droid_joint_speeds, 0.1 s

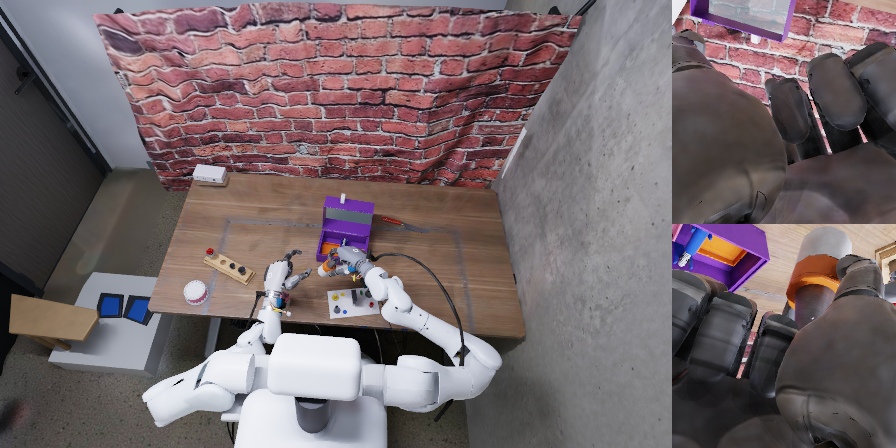R joints -35 -57 -44 -144 -12 -43 21, 456 7 201, -2 45 -89, -100 -1 2, 41, tips -63 -139 235, -61 -192 236, -28 -144 134, -8 -148 132, 10 -153 129. L joints 78 50 29 -137 18 26 44, 460 107 207, 62 -56 -55, 77 58 28, 61, tips -74 131 220, -74 203 220, -32 146 134, -10 144 129, 6 152 117. Camera -191 -40 1440, 56 3 -83, 8 -100 2

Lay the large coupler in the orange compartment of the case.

[0.02, 0.00, -0.01, 0.01, 0.00, 0.01, 0.02, 1.00, 0.000, 0.000, 0.000, 0.000, 0.000, 0.000, 0.000, 0.000, 0.000, 0.000, 0.000, 0.000, 0.000, 0.000, 0.000, 0.09, -0.10, 0.28, -0.18, 0.27, 0.19, 0.06, 0.34, 0.000, 0.000, 0.000, 0.000, 0.000, 0.000, 0.000, 0.000, 0.000, 0.000, 0.000, 0.000, 0.000, 0.000, 0.000]
